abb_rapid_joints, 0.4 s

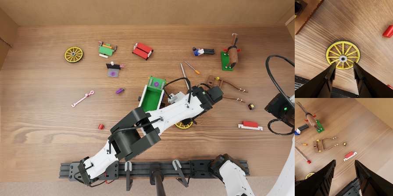R joints -38 62 62 -58 0 0, 208 -421 237, 40 -34 -85, -64 -77 0, 47. L joints -62 133 108 -64 0 -96, 222 -144 48, 1 -2 -100, 57 -82 2, 42. Camera 59 26 791, 32 0 -95, -2 -100 0
T_ROB_R: MoveAbsJ [-38.4,62.2,62.0,-58.1,0.1,0.4], vmax, fine, tool0;
T_ROB_R: g_MoveTo 46.6;
T_ROB_L: MoveAbsJ [-61.6,133.2,107.8,-63.7,-0.2,-95.6], vmax, fine, tool0;
T_ROB_L: g_MoveTo 42.0;

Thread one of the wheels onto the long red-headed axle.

T_ROB_R: g_MoveTo 47.5;
T_ROB_L: MoveAbsJ [-61.3,135.1,106.5,-61.8,0.7,-94.7], vmax, fine, tool0;
T_ROB_L: g_MoveTo 42.2;
